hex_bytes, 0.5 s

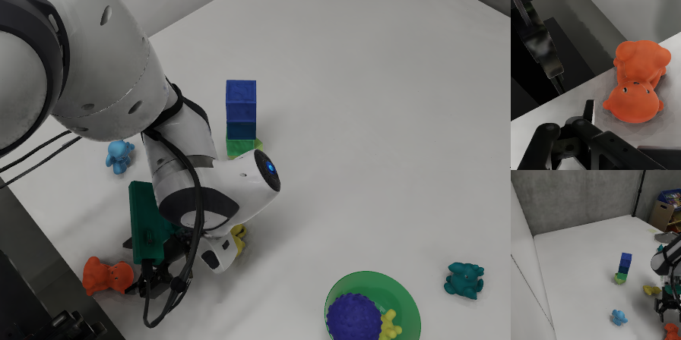R -225 793 298, -71 68 -18, -20 5 98, 85. Camera 831, 0 84 54, 100 0 0

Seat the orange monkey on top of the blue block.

8027FD8A2800800800075
